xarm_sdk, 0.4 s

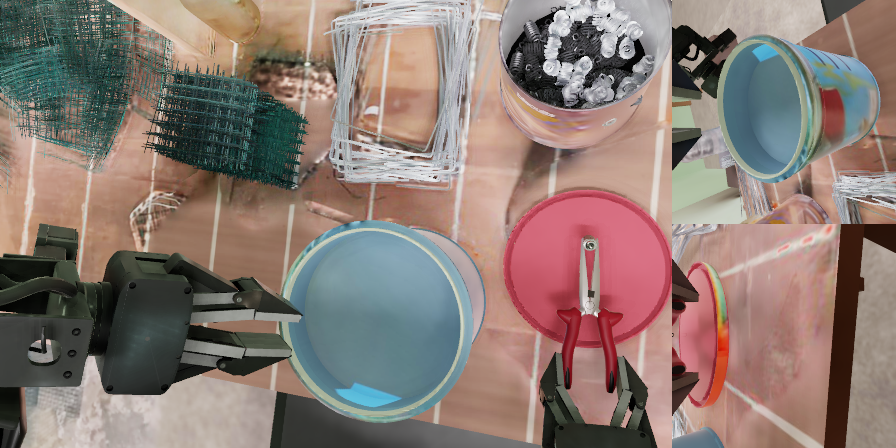R 182 -244 49, 72 10 -68, -12 99 2, 53. L 214 10 295, -3 -66 -75, 97 -19 13, 22. Camera 296 -152 703, 0 29 -96, 13 -95 -29
right.set_servo_cartesian([182.3, -244.2, 48.7, 178.6, 47.0, -174.0])
right.set_gripper_position(420)
left.set_servo_cartesian([214.2, 9.9, 295.0, 170.0, 40.7, 72.5])
left.set_gripper_position(177)

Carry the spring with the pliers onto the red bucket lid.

right.set_servo_cartesian([183.2, -244.7, 44.6, 180.1, 47.6, -172.7])
right.set_gripper_position(331)
left.set_servo_cartesian([214.3, 10.1, 295.1, 170.1, 40.8, 72.5])
left.set_gripper_position(183)
